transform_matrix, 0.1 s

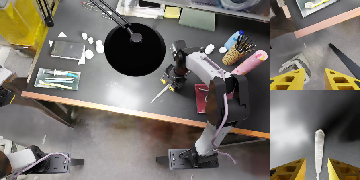R 333 -225 37, -7 14 -99, -72 -69 -5, 26. L 240 415 169, 22 -14 -97, -50 -86 1, 23. Camera 1 -1 873, 34 -7 -94, -3 -100 7
right matrix: 0.688 -0.722 -0.072 0.333 -0.710 -0.690 0.144 -0.225 -0.153 -0.048 -0.987 0.037; gripper: 0.026
left matrix: 0.835 -0.505 0.218 0.240 -0.485 -0.863 -0.140 0.415 0.259 0.011 -0.966 0.169; gripper: 0.023

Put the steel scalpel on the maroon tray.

right matrix: 0.678 -0.724 -0.129 0.332 -0.713 -0.690 0.126 -0.225 -0.180 0.006 -0.984 0.013
